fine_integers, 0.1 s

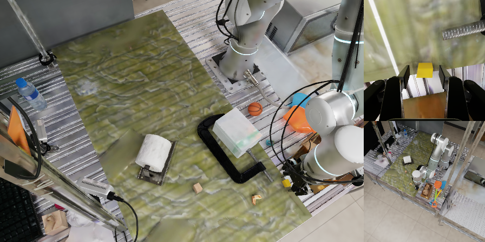R 550 -148 23, 0 0 -100, -98 19 0, 50. Camera 536 -654 1003, -37 26 -89, 49 87 5
55002,-14756,2288,-20017,24170,15,5038

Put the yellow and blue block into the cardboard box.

54838,-14747,2267,-20101,24101,4,935
